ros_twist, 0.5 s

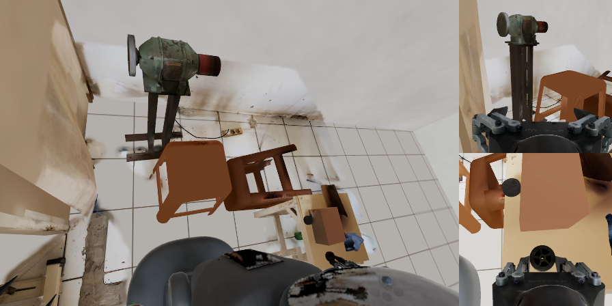R 5 -555 570, 47 -4 -88, -8 -100 0, 40. L 116 466 630, 80 -55 -26, -57 -82 0, 103. Camera 161 212 1398, 36 -37 -86, -15 -93 34

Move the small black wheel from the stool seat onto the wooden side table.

right_twist: {linear: {x: -0.001, y: -0.001, z: -0.029}, angular: {x: 0.00, y: 0.01, z: -0.01}}
right_gripper: {position: 0.066}
left_twist: {linear: {x: 0.000, y: 0.000, z: 0.000}, angular: {x: 0.00, y: 0.00, z: 0.00}}
left_gripper: {position: 0.103}
